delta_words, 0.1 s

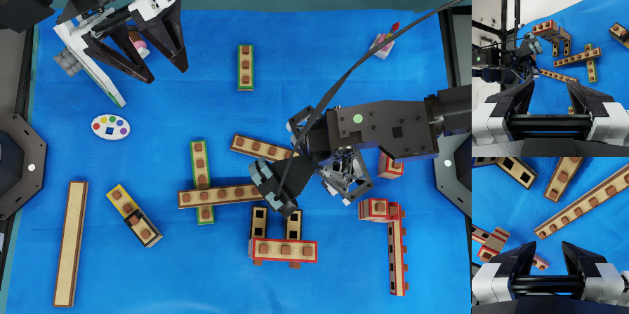R 155 664 146, 12 99 2, -56 5 83, 40. L -85 443 214, 46 65 -60, -82 58 0, 51. Camera 770, 1 97 23, 100 -1 0

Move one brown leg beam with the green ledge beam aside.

R left 34 up 3 near 5 tipaway 2 cw 10 close 1 L right 1 down 2 away 1 tipaway 0 open 1
